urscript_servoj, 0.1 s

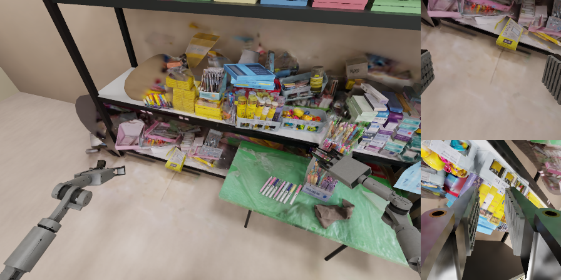R joints -96 89 120 -69 108 45 52, 651 -467 285, 89 37 -28, -46 77 -45, 21. L joints 74 103 -95 -80 8 43 -19, 613 444 230, 75 0 -66, 1 -100 2, 81. Torso joints 103. Base. Camera 60 0 957, 71 1 -71, 0 -100 -1
servoj([-1.6725, 1.5591, 2.0971, -1.2098, 1.8858, 0.7919, 0.9080]) # right
rq_move(190) # right
servoj([1.2938, 1.8008, -1.6587, -1.3892, 0.1476, 0.7522, -0.3268]) # left
rq_move(0) # left
set_torso([0.103])
set_base([0.000, 0.000, 0.0000])

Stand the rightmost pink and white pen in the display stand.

servoj([-1.6390, 1.4863, 2.0768, -1.2440, 1.6816, 0.8960, 0.9221]) # right
rq_move(183) # right
set_base([0.000, 0.000, 0.0003])
